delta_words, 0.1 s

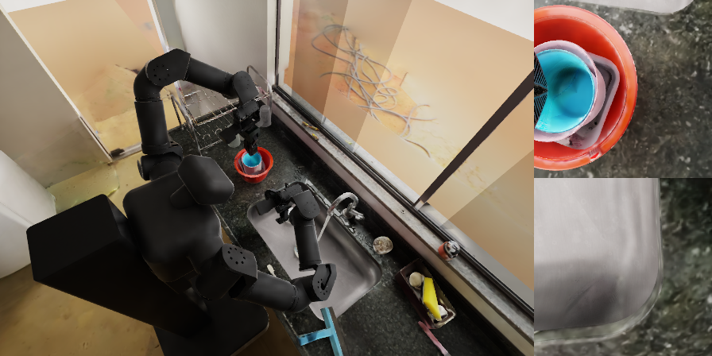R 20 1072 594, -28 93 22, -43 -33 84, 95. L -68 894 785, 3 100 1, -70 1 72, 0. Camera 1181, 0 81 59, 100 0 0

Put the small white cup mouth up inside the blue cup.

R right 34 down 22 away 3 tipnear 3 tipright 11 close 1 L tipaway 0
